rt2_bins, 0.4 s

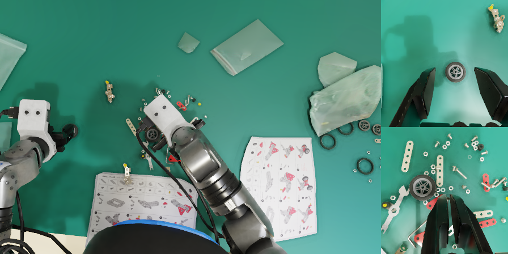R 300 72 30, 39 41 -82, 78 -63 5, 4. L 260 301 58, 63 7 -78, 11 -99 0, 49. Camera 107 -7 723, 28 4 -96, 15 -99 0

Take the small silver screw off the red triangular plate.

0 139 115 121 135 135 129 255 128 128 128 128 128 128 103
